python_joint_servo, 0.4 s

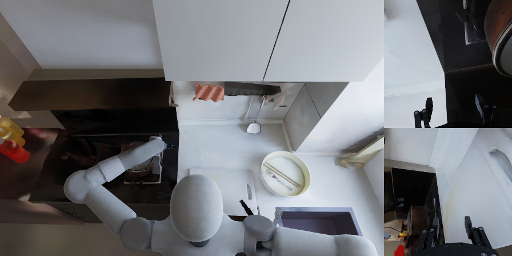R joints 43 101 -135 -130 131 -38 51, 200 -242 115, 86 44 -26, -11 -34 -93, 43. L joints -105 52 106 -107 34 -34 -58, 497 193 218, 50 -5 -87, 11 99 1, 71. Camera -120 1 1307, 56 3 -82, 3 -100 -2
right.servo_j([0.758, 1.761, -2.364, -2.261, 2.285, -0.659, 0.898])
right.gripper.move(0.043)
left.servo_j([-1.837, 0.910, 1.843, -1.862, 0.592, -0.587, -1.014])
left.gripper.move(0.071)

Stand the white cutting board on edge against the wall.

right.servo_j([-0.059, 1.267, -1.779, -2.100, 2.591, -0.914, 1.294])
right.gripper.move(0.044)
